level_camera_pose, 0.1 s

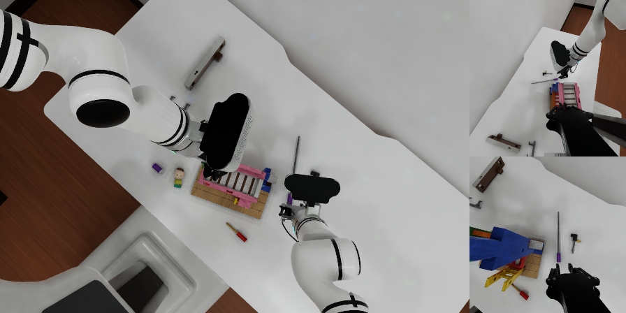R 150 776 -27, 4 98 18, 99 -2 -11, 28. L -8 597 65, 38 92 -13, -33 0 -95, 7. Camera 843, 0 99 13, 100 0 0
R537694243504598518599498489028 L498649266538592487467500405007

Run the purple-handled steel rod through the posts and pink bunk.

R537697244503598517599500483029 L498649266538592487467500405000
